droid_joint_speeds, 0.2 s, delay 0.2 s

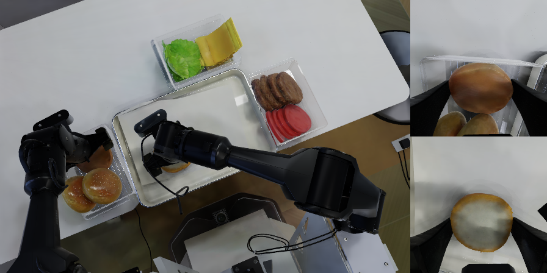R joints 52 121 -98 1 63 38, 273 77 25, 7 10 -99, 24 -97 -8, 89. L joints -3 102 -68 -2 56 -13, 345 270 33, 7 4 -100, 17 -99 -2, 91. Camera 162 27 756, 17 -6 -98, -34 -94 0

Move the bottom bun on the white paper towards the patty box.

[-0.19, -0.27, 0.33, 0.03, -0.05, -0.24, 0.22, -0.06, -0.30, 0.22, 0.17, -0.31, -0.19, 0.21]
